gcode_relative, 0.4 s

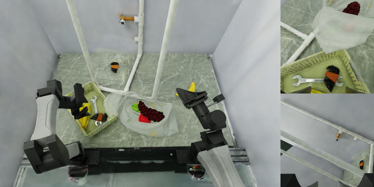R 222 -179 311, 88 42 22, 35 -28 -90, 41. L 216 266 153, 26 -70 -66, -96 -28 -8, 71. Camera -177 18 953, 52 -3 -86, -2 -100 3

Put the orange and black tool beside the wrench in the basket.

T1 G91 G1 X0.0 Y0.0 Z0.0 A0.0 B0.0 C0.0 S40.3
T2 G91 G1 X10.2 Y7.6 Z11.7 A0.3 B-1.0 C0.7 S71.4
